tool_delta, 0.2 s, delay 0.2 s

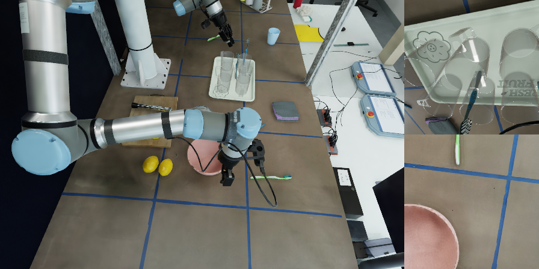R 78 767 371, -12 99 4, 5 5 -100, 88. L 169 769 1146, 50 78 -38, 35 22 91, 42. Camera 985, 1 82 57, 100 -1 0

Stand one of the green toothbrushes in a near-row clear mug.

R500500500500500500501 L488512474498525466499
